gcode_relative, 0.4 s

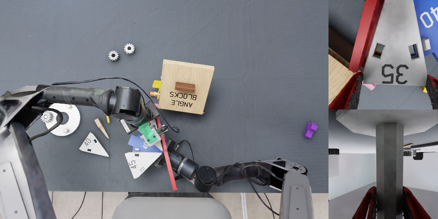R 266 68 79, 50 80 -33, -85 53 0, 24. L 336 73 186, -11 -9 -99, -51 86 -2, 67. Camera 279 0 995, 11 1 -99, -2 -100 -1

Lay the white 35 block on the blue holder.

T1 G91 G1 X0.0 Y0.0 Z0.0 A0.0 B0.0 C0.0 S0.0
T2 G91 G1 X-0.4 Y0.4 Z-2.7 A-0.5 B0.5 C-0.4 S25.5
